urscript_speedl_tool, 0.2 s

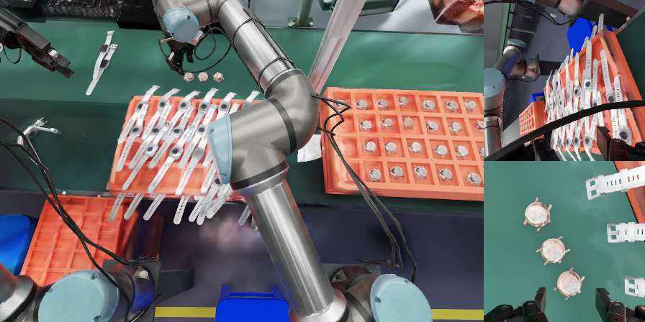R -205 696 664, -1 100 1, -43 1 -90, 60. L -455 497 470, 78 50 -38, -45 87 22, 53. Camera 755, 0 92 39, 100 0 0

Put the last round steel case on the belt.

speedl(in_tool([0.023, 0.001, -0.040, 0.00, 0.00, 0.00]), a=5) # right
rq_move(80) # right
speedl(in_tool([0.000, 0.000, 0.000, 0.00, 0.00, 0.00]), a=5) # left
rq_move(103) # left
